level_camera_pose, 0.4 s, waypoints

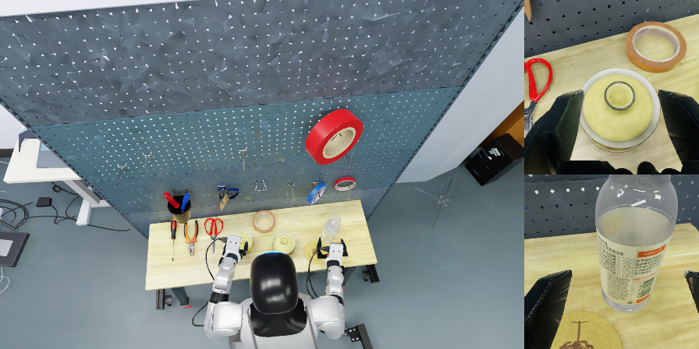R 257 1229 405, 6 26 96, 100 0 -6, 82. L -119 1203 393, 17 57 80, 98 0 -21, 57. Camera 1321, -2 86 51, 100 2 0
R564807351506526596600500494082 L470801348517557580598500479057

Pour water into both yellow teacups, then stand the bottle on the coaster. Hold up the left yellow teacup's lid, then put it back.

R566808361507528596600500492082 L471807352518557580598500479056
